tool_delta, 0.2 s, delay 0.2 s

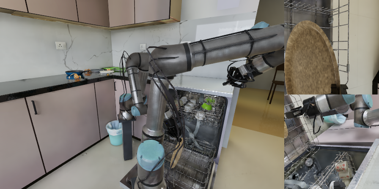R 469 174 746, -33 63 70, -27 -77 57, 0. L 253 579 793, 46 82 -34, 67 -57 -48, 7. Camera 1115, 0 30 95, 100 0 0

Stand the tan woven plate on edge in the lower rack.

R500500500500500500500 L496478527500500500493
